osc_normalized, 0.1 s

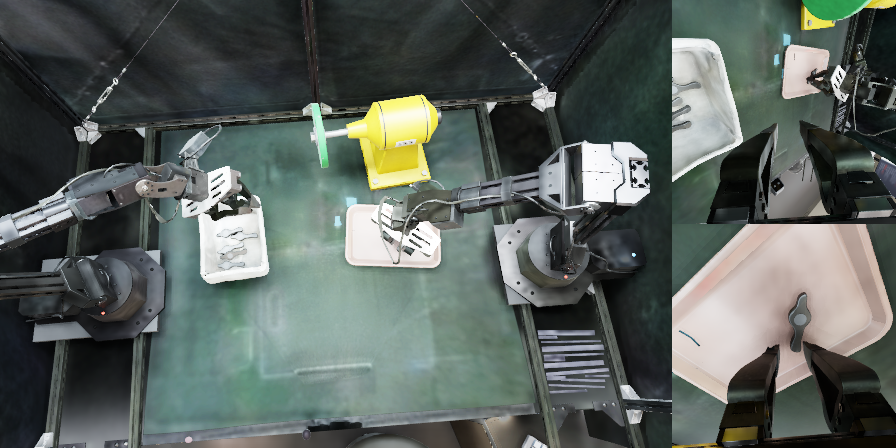R 65 -161 18, -1 0 -100, -63 -77 1, 24. L 110 145 213, 4 -66 -75, 7 -74 66, 22. Camera -221 -6 1044, 32 -1 -95, -7 -100 -1

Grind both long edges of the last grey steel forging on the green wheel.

[0.001, 0.000, 0.002, 0.000, 0.000, 0.000, 0.19, 0.012, -0.012, 0.005, -0.035, 0.001, 0.002, 0.25]
